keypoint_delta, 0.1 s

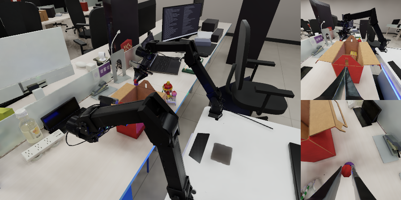R -88 546 960, -48 71 -51, -73 0 69, 23. L -139 478 579, 35 16 92, 93 1 -36, 0. Camera 688, 0 59 81, 100 0 0

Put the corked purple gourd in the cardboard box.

R503474503480499516513499484 L500500500500501500500500500
